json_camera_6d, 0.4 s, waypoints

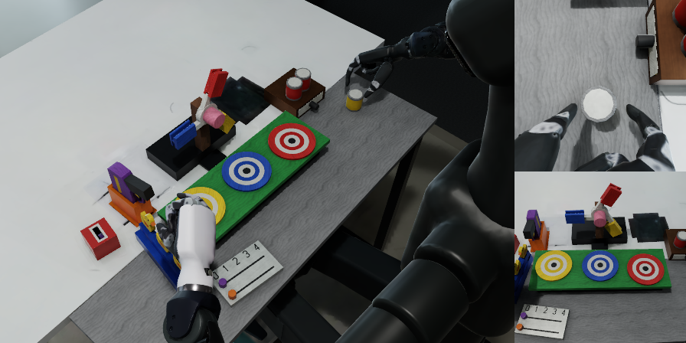R 255 -211 1421, -34 83 45, -72 -54 43, 51, tips 12 89 171, 12 156 187, -2 93 119, -22 96 123, -41 100 123. L -152 72 983, -58 -22 79, 52 -84 14, 52, tips 31 96 166, 32 169 174, 30 105 106, 50 108 102, 68 113 99. Camera 1036, 0 -62 -78
{"right": {"position": [0.255, -0.211, 1.421], "rotation": [-0.600, 0.177, -0.780, -0.723, -0.536, 0.435], "gripper": 0.051, "thumb": [0.012, 0.089, 0.171], "index": [0.012, 0.156, 0.187], "middle": [-0.002, 0.093, 0.119], "ring": [-0.022, 0.096, 0.123], "little": [-0.041, 0.100, 0.123]}, "left": {"position": [-0.152, 0.072, 0.983], "rotation": [-0.629, -0.494, -0.601, 0.523, -0.840, 0.143], "gripper": 0.052, "thumb": [0.031, 0.096, 0.166], "index": [0.032, 0.169, 0.174], "middle": [0.030, 0.105, 0.106], "ring": [0.050, 0.108, 0.102], "little": [0.068, 0.113, 0.099]}}

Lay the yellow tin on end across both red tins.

{"right": {"position": [0.254, -0.193, 1.434], "rotation": [-0.598, 0.177, -0.782, -0.725, -0.536, 0.433], "gripper": 0.058, "thumb": [0.012, 0.089, 0.171], "index": [0.012, 0.155, 0.187], "middle": [-0.002, 0.093, 0.119], "ring": [-0.022, 0.096, 0.123], "little": [-0.041, 0.100, 0.123]}, "left": {"position": [-0.152, 0.072, 0.983], "rotation": [-0.628, -0.495, -0.601, 0.523, -0.840, 0.145], "gripper": 0.056, "thumb": [0.031, 0.097, 0.166], "index": [0.032, 0.168, 0.174], "middle": [0.030, 0.105, 0.106], "ring": [0.050, 0.108, 0.102], "little": [0.068, 0.113, 0.099]}}
